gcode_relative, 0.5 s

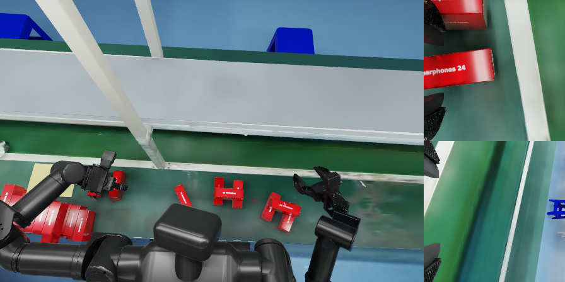R 382 -439 159, 77 31 -56, 37 -93 0, 82. L 284 391 50, 7 0 -100, -17 -98 -1, 63. Camera 71 -46 1277, 35 1 -94, 5 -100 1

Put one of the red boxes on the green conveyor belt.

T2 G91 G1 X-22.9 Y-63.4 Z49.8 A-0.6 B-2.1 C12.6 S63.8
